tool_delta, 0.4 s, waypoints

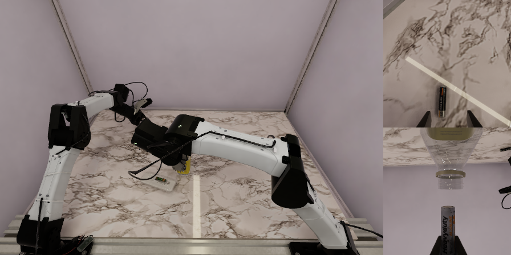R -22 411 452, 12 45 89, -99 2 13, 13. L -223 581 731, 63 73 29, 53 -12 -84, 36. Camera 636, 1 65 76, 100 -2 0

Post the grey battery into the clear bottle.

R504500500500501499487 L489484509502497514501
